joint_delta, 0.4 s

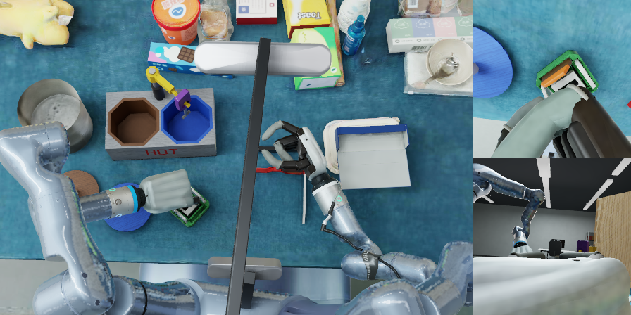R joints 23 -106 20 -82 -95 59 55, 353 -22 194, -9 92 37, 99 7 8, 20, tips -13 103 113, -28 124 134, -31 81 85, -49 78 81, -63 79 64. L joints -70 -81 46 -103 85 84 35, 241 162 61, -17 -7 -98, 28 -96 2, 20, tips 15 100 115, 35 121 133, 29 80 71, 47 78 67, 63 84 55. Camera -44 -4 1356, 30 3 -95, 10 -99 0

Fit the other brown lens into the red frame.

R500500500500500500500506m500500500r500500500 L438477542762703540373506t500500499i500500500r500500500
